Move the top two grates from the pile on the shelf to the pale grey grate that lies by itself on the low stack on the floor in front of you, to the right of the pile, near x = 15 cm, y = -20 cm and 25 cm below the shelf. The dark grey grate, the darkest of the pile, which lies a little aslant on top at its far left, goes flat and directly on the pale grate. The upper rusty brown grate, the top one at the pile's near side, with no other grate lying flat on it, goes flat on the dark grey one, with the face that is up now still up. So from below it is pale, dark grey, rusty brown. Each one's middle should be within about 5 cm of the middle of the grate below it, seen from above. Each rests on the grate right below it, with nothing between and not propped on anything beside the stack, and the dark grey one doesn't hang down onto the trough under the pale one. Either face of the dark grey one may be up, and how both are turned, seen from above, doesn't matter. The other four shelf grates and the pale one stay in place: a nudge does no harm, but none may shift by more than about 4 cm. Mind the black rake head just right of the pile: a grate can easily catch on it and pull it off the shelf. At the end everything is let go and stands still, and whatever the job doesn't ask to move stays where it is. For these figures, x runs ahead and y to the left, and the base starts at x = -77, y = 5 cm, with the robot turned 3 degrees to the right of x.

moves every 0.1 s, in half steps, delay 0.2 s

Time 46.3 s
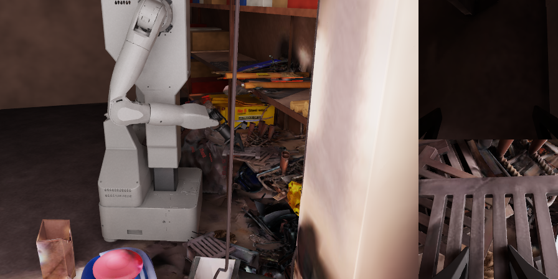C520 R540675682567574490486499401037e402616655 L411768818549587498496500400089e405615799 E482571

R492458437501506485490 Le487498500
R500460453499504485490 L493502498e487498499
R499464451500504487490 L496502501e489498500
R499462451501504487490 Le489498500
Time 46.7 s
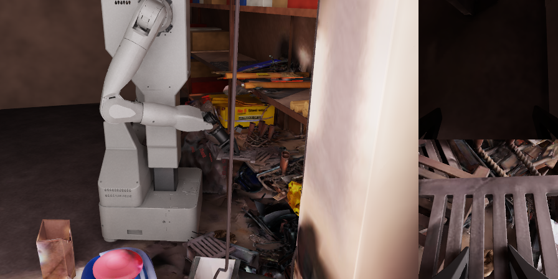C520 R534676671567574488484499401037e396612649 L411768818549587498496500400089e405615799 E482571

R493462441501506485490e467480480 L497502499e489498500
R500462453497504486490 L496502500e489498500
R500470453497504486490 L493504498
R500476455500502487490 L494504500
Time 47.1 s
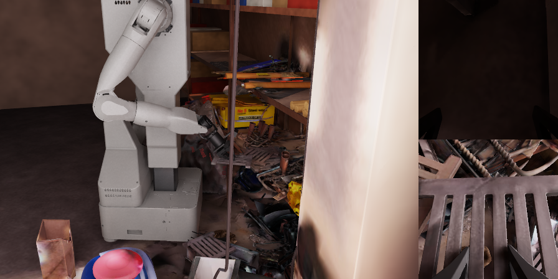C520 R527678659566574486481498402037e390608644 L411768819549587498496500400089e405615799 E482571

R494482445501504487490 Le488496502
R500480449496506489490 Le482494504
R502488452496504489490 L507502502e484496504
R506496457500502487490 L508502504e485496499
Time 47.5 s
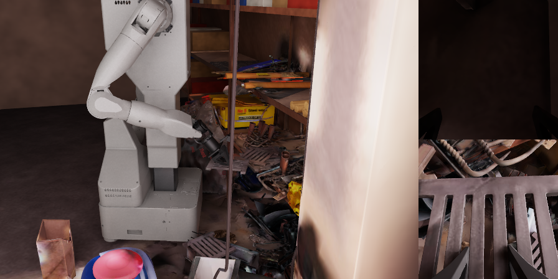C520 R521681649565574485479498402037e385604641 L408768818547588498496500400089e405615799 E482571

R503502452501502487490 Le485496499
R506494453497504491490 Le485496499
R509500456497504491490 Le485496499
R514506463500504487490e503506503 Le485496499
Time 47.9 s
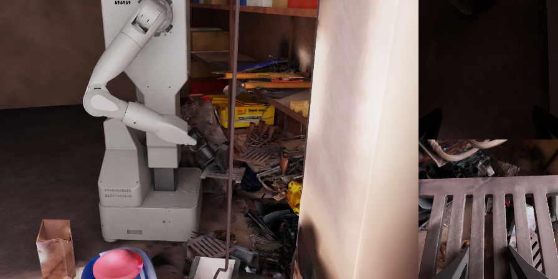C520 R516688641564575484478499403037e383602638 L411768818548587498496500400089e405615799 E482571

R513516461500504487490e506508504 Le485496499
R515504467497504491490 Le485496499
R520506467497502491490 Le485496499
R526512471500502487490 Le485496499
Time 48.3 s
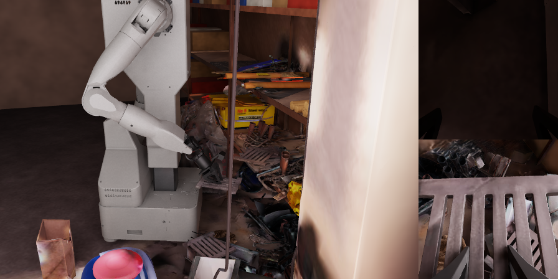C520 R511697634563576483475498403037e383602638 L411768818548588498496500400089e405615799 E482571

R527522462500502487490 Le485496499
R528508466496504489490 Le485496499
R527510469498502490490 Le485496499
R531514469500502487490 Le485496499
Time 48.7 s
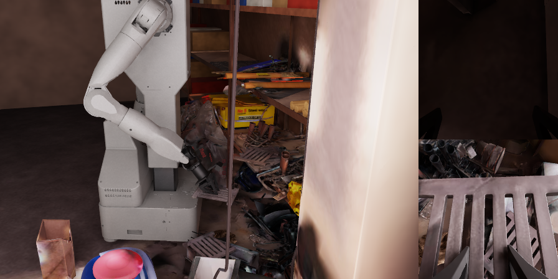C520 R507707629561577483474499403037e385603638 L411768818548588498496500400089e405615799 E482571

R528526462498502488490 Le485496499
R531510467496504489490 Le485496499
R527512471498502490490 Le485496499
R530520472500502489490 Le485496499
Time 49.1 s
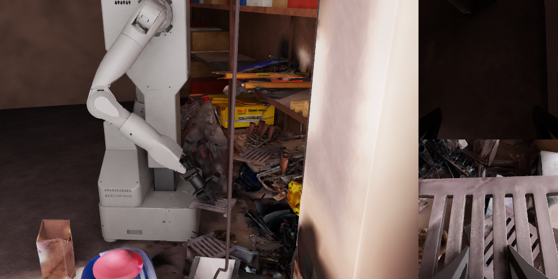C520 R505716624561578482473499404037e388605638 L411768818548588498496500400089e405615799 E482571

R529530464498502490490e534524511 Le485496499
R531514469496504489490 Le484496497
R533516475498502488490 Le486498497
R535526479500502487490 Le484496497
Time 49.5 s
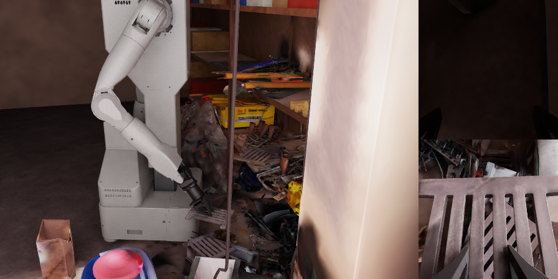C520 R502727617558579481471499404037e394608639 L411768818548587498496500400089e405615799 E482571

R534538472498502490490 L498502494e484496497
R536518476497502491490 L499502496e484496497
R540520481496500489490 L494502496
R541532485497500486490 L494502496e489498498
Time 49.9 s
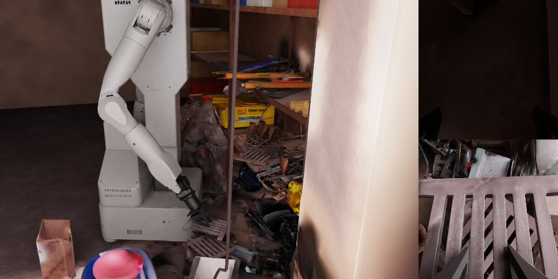C520 R499738613557580481470499405037e400611641 L411768819549587498496501400089e405615799 E482571

R541546483498500490490 L497502497e489498498
R541526489498500490490 L495502498
R546522491498500488490 L497504497
R550522492497500486490 L497504497
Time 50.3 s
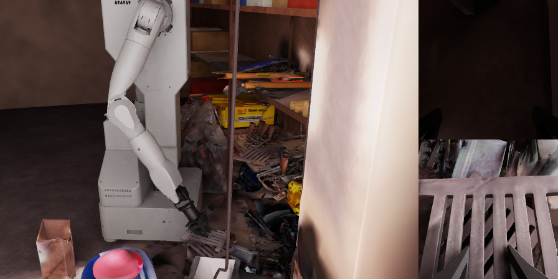C520 R498748611557580481470499405037e408615643 L411768819549587498496501400089e404615800 E482571

R549514495497500491490 L500504494e489498498
R551506500498500488490 L502504493e485496501
R551506500497498486490 L504502499e487496500
R544500497498500488490 L508502504e487498500
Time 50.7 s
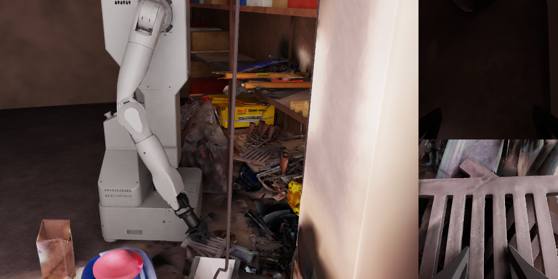C520 R498755610557580481469499405037e417618645 L410768818548588498496500400089e405615799 E482571

R539496501498500490490 L500502506e487496500
R531498503499500492490 L497502497e487498499
R527502503497500493490 Le486498497
R527498503498500494490 L499502496e488498496
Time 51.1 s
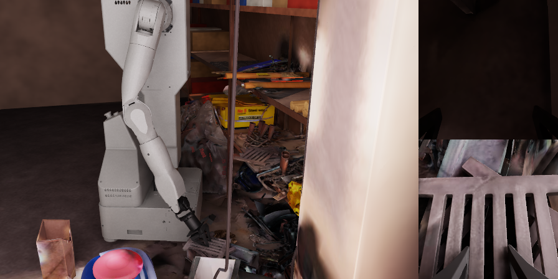C520 R500758610559579481470500405037e423619647 L410768819548588498496501400089e405615800 E482571

R524498506 L498504494e489498498
R522498507 L495504493e488498496
R519502510 L501502497e488498496
R515504512499498498490 L504502500e487498499
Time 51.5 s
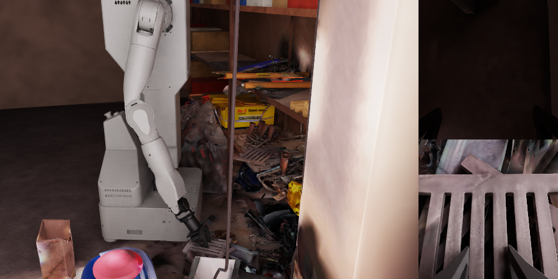C520 R500760611559578481469500405037e425620648 L410768818548588498496500400089e405615800 E482571

R512504508 L497502497
R517500504 L493502498e489498498
R518498504 Le489498498
R517498504 L497502497e489498498
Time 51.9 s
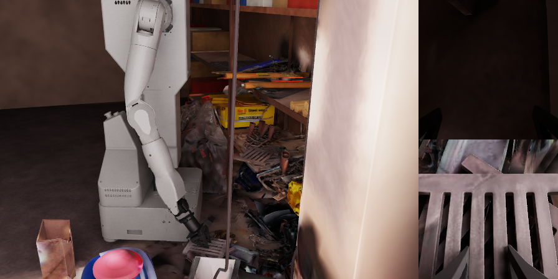C520 R500760611560578482470501405037e426620648 L411768819549587498496500400089e405615800 E482571

R517498504 L495504493e489498498
R517500504 L493504494
R516500503 L499502498e488498496
R517498504 L509502501e487498499
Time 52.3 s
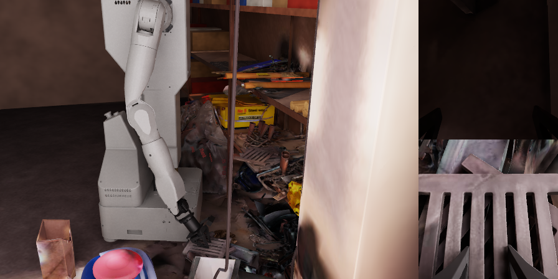C520 R500760611560578482470501405037e426620648 L409768818547588498496500400089e405615800 E482571

R517498504
R518498504 L497504497e489498498
R514500503 L499504496e489498498
R516500503 L502502499e487498499
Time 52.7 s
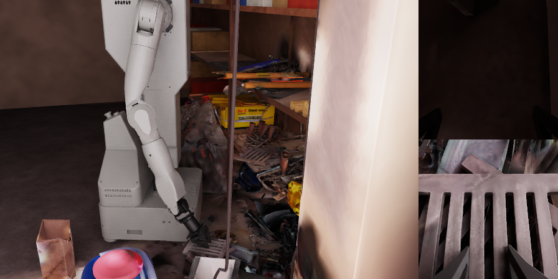C520 R500760611560578482470501405037e426620648 L410768819548588498496500400089e405615800 E482571

R518498504 L504502500e485496499
R517498504 L499502496e486498497
R517498504 L498502494e486498497
R517500504 Le486498497
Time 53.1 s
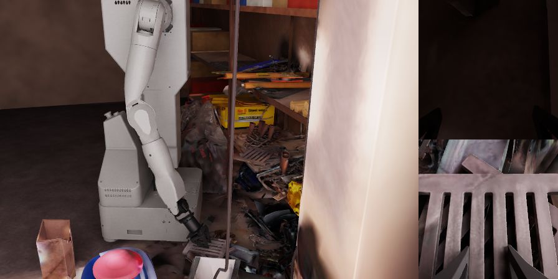C520 R500760611560578482470501405037e426620648 L411768819549587498496500400089e405615800 E482571

R514500503 L492502495
R517498504 L493504492
R518498504 L497504493
R517498504 L501504491e489498498
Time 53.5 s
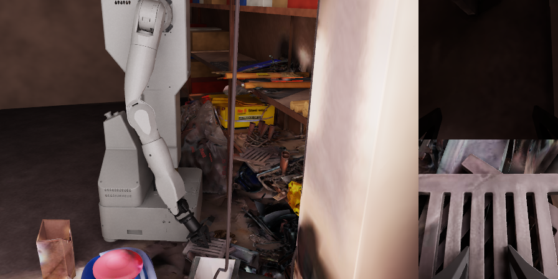C520 R500760611560578482470501405037e426620648 L411768819549587499496501400089e404615800 E482571

R516500503 L500504496e489498500
R514500503 L501504497e489498500
R517498504 L507502502e489498500
R517498504 L509502507e487496500
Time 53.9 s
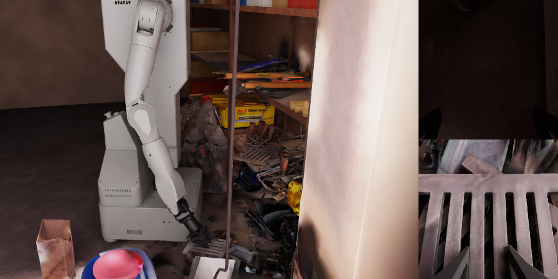C520 R500760611560577482470501405037e426620648 L409768816548588498496499400089e405615799 E482571

R517500504 L500500504
R514500503 L497502497e486498497
R517498504 L495502498e487498494
R517498504 L494504496
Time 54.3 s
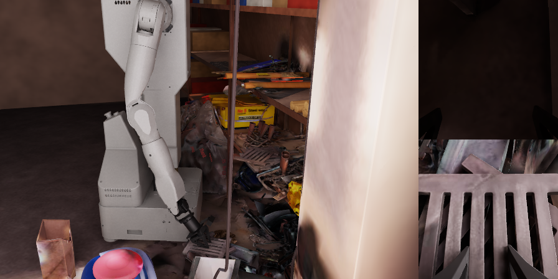C520 R500760611560577482470501405037e426620648 L411768819549587498495501400089e405615800 E482571

R517500504 L497504493e488498496
R514500503 L502504495e487498499
R518498504 L506502498e485496499
R518498504 L505502502e487496499
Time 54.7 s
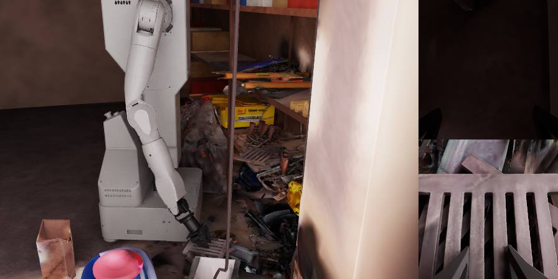C520 R500760611560577482470501405037e426620648 L409768818547588498496500400089e405615799 E482571

R517498504 Le487498499
R517500504 L499502496e486498497
R514500503 L499502496e486498497
R517498504 L494502496
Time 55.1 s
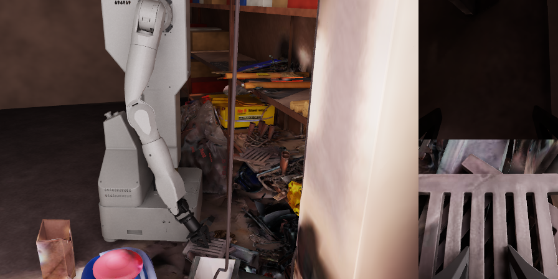C520 R500760611560577482470501405037e426620648 L411768819548587498496500400089e405615800 E482571

R517498504 L493504494
R517500504 L496504495e489498498
R514500503 L498504494e487498499
R517498504 L504502500e487498500
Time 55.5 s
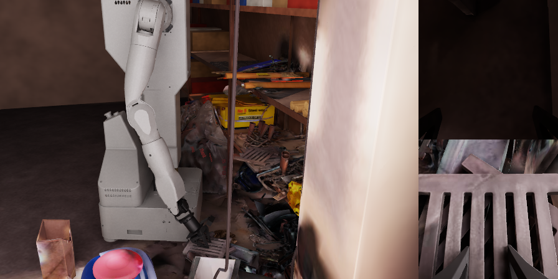C520 R500760611560577482470501405037e426620648 L410768819548588498496500400089e405615800 E482571

R517498504 L507502502e487498499
R516500503 Le485496499
R514500503 L494502496e484496497
R517498504 L495502498e487496499
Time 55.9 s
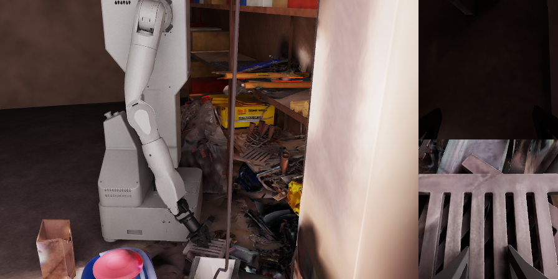C520 R500760611560577482470501405037e426620648 L411768819548587498496501400089e405615800 E482571

R517498504 L497502499e487498499
R517500504 Le486498497
R514500503 L497502497e486498497
R517498504 L494502496e489498498
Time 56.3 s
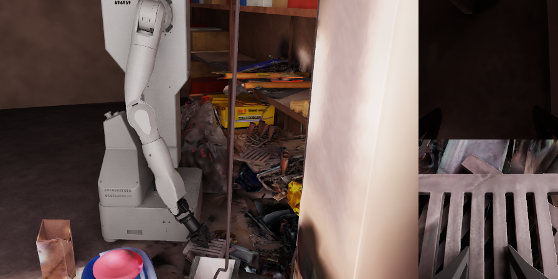C520 R500760611560577482470501405037e426620648 L411768819549587498495501400089e405615800 E482571

R517498504 L496504495e489498498
R516500503 L499502496
R514500503 L504502500e489498498
R517498504 L507502502e490500495
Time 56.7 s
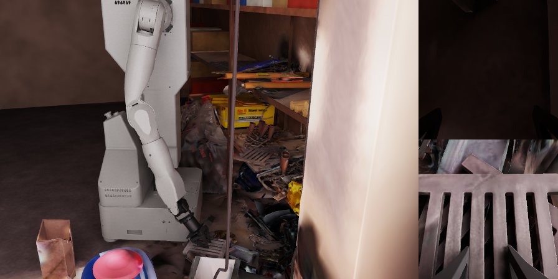C520 R500760611560577482470501405037e426620648 L409768818548588498496500400089e405615800 E482571

R517498504 L496504500
R516500503 L494504496e490498495
R514500503 L498504494e486498497
R517498504 L505502496e487498499
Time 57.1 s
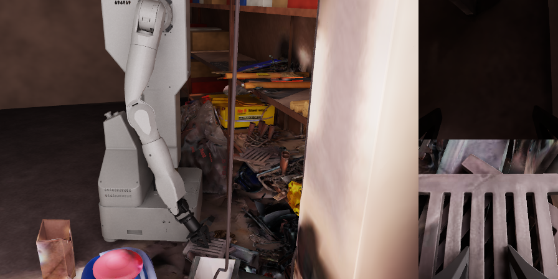C520 R500760611560577482470501405037e426620648 L410768819548588498496500400089e405615800 E482571

R516498503 L510502498e487498499
R517500504 Le487498499
R516500503 L492502495
R517498504 L490502497
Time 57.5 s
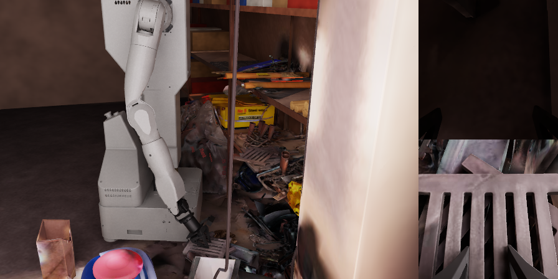C520 R500760611560577482470501405037e426620648 L412768819549587498496500400089e405615800 E482571

R517498504 L493502498
R517498504 L497504497
R514500503 L497504499
R514500503 L500504496e489498498
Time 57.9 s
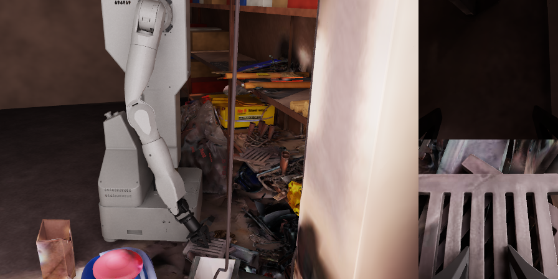C520 R500760611560577482470501405037e426620648 L411768819549587498496500400089e404615800 E482571

R514500503 L502502495e487498500
R517500504 L503502497e487498500
R518498504
R517498504 L497504497
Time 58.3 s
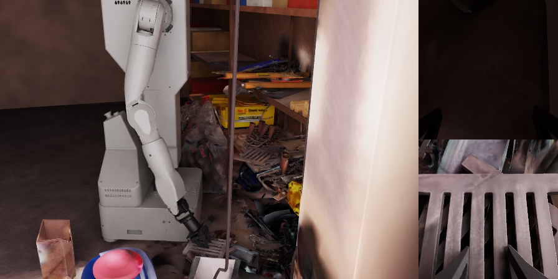C520 R500760611560577482470501405037e426620648 L411768818549587498496500400089e405615799 E482571

R517498504 L497504499
R514500503 L499504498e487498500
R514500503 L503502497e485496501
R516500503 L506502500e485496501
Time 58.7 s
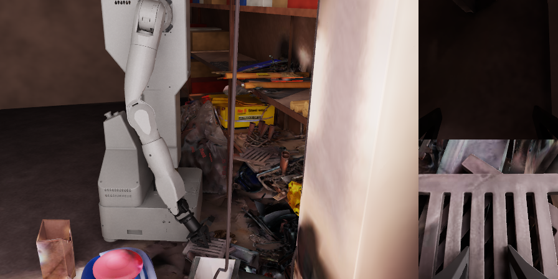C520 R500760611560577482470501405037e426620648 L410768819548588498496500400089e405615799 E482571

R517500504 Le487498499
R517498504 L497502497e486498497
R518498504 L497502497e487498499
R518498504 L494502496e487498499
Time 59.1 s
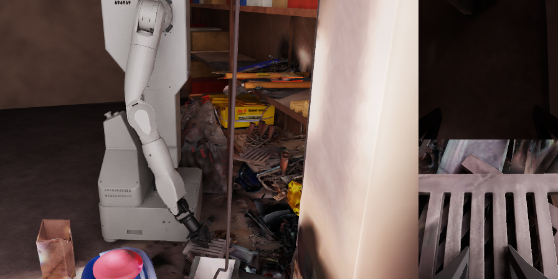C520 R500760611561577482470501405037e426620648 L411768819549587498496501400089e405615800 E482571

R516500503 L497502497e489498498
R516500503 L497502499
R517498504 L496504495
R517498504 L495504493
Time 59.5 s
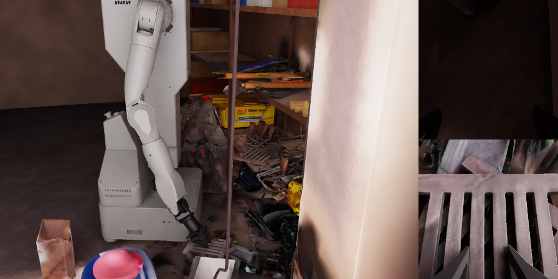C520 R500760611561577482470501405037e426620648 L411768820549587499496501400089e405615800 E482571

R517500504 L497504493e487498499
R514500503 L502504495e487496500
R517498504 L506502500e487498500
R517498504 L507502502e487498499
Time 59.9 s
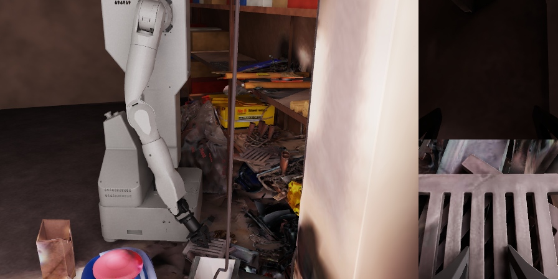C520 R500760611561577482470501405037e426620648 L409768817548588497496499400089e405615799 E482571

R514500503
R514500503 L493502494e489498498
R516500503 L496502495e488498496
R517500504 L494504496
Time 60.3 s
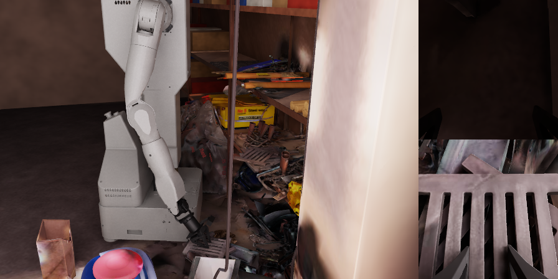C520 R500760611561577482470501405037e426620648 L412768819549587498495501400089e405615800 E482571

R517498504 L493504494
R517498504 L498504490e487498499
R517498504 L502502493e486496503
R514500503 Le487498500
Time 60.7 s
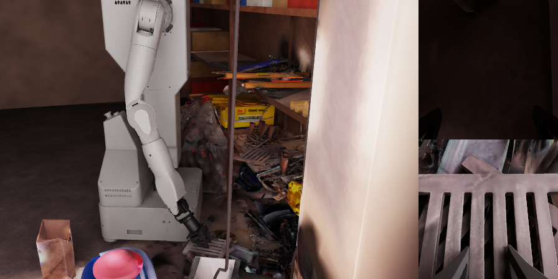C520 R500760611561577482470501405037e426620648 L409768819548588498496500400089e405615799 E482571

R514500503 L503502501
R514500503 L495504498
R516500503 L499504498e492500501
R516500503 L499504496e488498502
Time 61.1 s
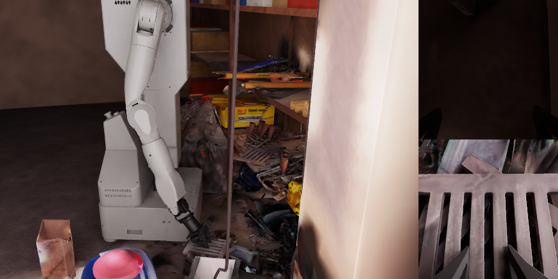C520 R500760611561577482470501405037e426620648 L410768819548588498496500400089e404615799 E482571

R518498504497502499514 L504502500e488496513
R517498504497502499507 L510502503e490496512
R517498504497500499506 L508502505e490496508
R515500507 L507502506e491498503
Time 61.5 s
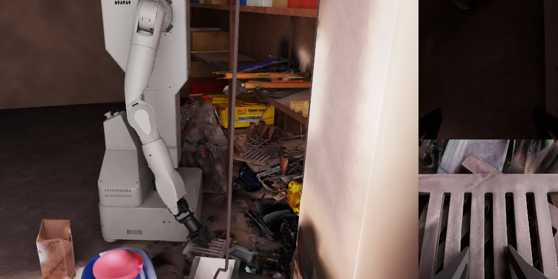C520 R499760610560577481470500405040e426620648 L409768817547588497495499400089e404615800 E482571

R515500505 L504502500e490498502
R515500507 L504502499e489498500
R517480506 L503502497e489498500
R517460506500496500500 L500504496
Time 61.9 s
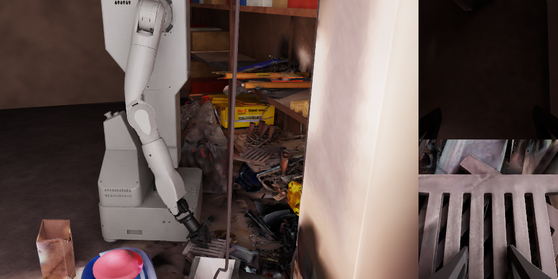C520 R499760610560577481470500405040e424620647 L410768819548588498496500400089e405615801 E482571

R520432514501486497500 L494502496
R509446512501486497500 L495504493e490498502
R500438504498484501500 L497502497
R501416519498474505540 L506502500e490498502
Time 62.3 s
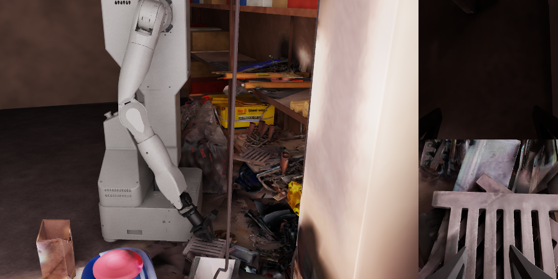C520 R504750613562577485475501403042e414616643 L410768819548588498496500400089e405615801 E482571

R520386537498464501540 L506502504e490498497
R523388545496464501534 Le490498497
R528396558497464503515 L493504494e489498498
R534404575499466503506 L495504493e489498498
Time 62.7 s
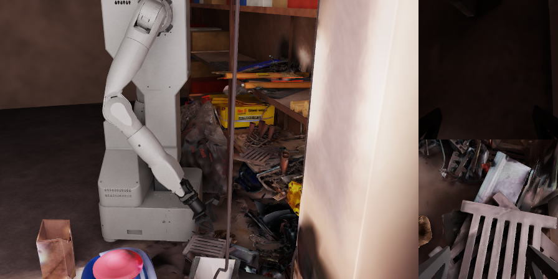C520 R506732617561579495494498400084e402609633 L412768820549587499496501400089e405615801 E482571

R540406579501466502500 Le487498500
R541408581501466502500 L504502500e487496500
R543406580501466502500e499480464 Le485496501
R542406574498468501500e506482464 Le487496500
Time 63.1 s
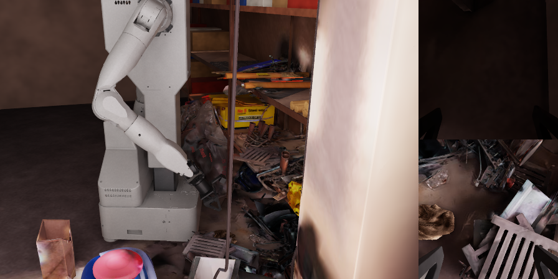C520 R512714633557582509517499401089e397601622 L410768818548588498496500400089e405615801 E482571

R541408576498468501500 L496502495e487498499
R542408583498466501500 L497502497e487498500
R549408580498468501500 L497502497e487498500
R559410585497468497500 L499502496e489498500
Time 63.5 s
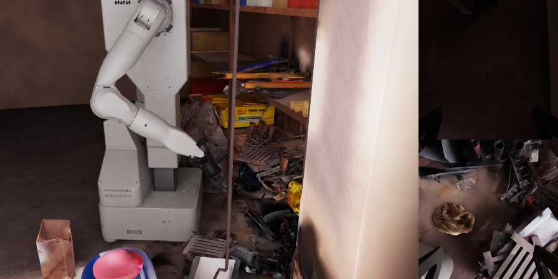C520 R517698648550584521539500408089e400598615 L411768819549587498496501400089e405615801 E482571

R561416590497466497500 L497504497e489498500
R552436583499470496500 L494504496
R547450570498476494500 Le489498500
R543460563495480493500 L509502501e487498500
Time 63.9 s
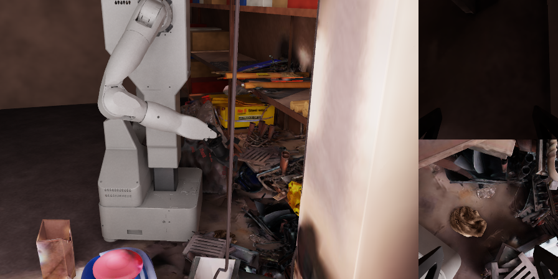C520 R526683665543585531558499419089e409597609 L409768818547588498496500400089e405615801 E482571

R530472546499486496500 L508502499e487496500
R532474552499484496500 Le485496499
R537478559496482495500 L493502494e487498499
R541476575497480493500 L492502496e487496499
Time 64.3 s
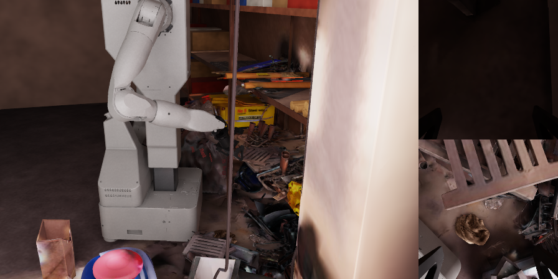C520 R531679674541585533567496426089e418599609 L412768819549587498496501400089e405615801 E482571

R538478550497486493500 L496502495e487498499
R535484553498486494500 L499502496e489498500
R535492564496484495500 L494504496
R539494575498482494500 L495504493
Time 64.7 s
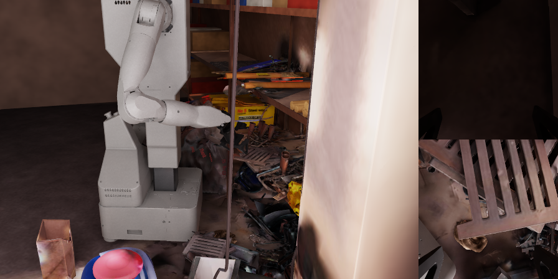C520 R537676684539585535575493435089e427602610 L411768820549587499496501400089e405615801 E482571

R537486559500488494500 L498504494e488496502
R540492551499490492500 L503502497e487496505
R540502549497492493500 L504502500e488496502
R532510552499492496500 L503502503e490498502
